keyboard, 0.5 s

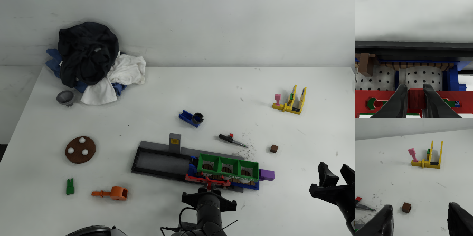R 347 512 219, 12 42 90, 99 0 -13, 40. L 92 712 246, 13 66 74, -99 1 16, 12. Camera 774, 0 82 57, 100 0 0

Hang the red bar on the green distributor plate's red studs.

L> f1 w1 x12
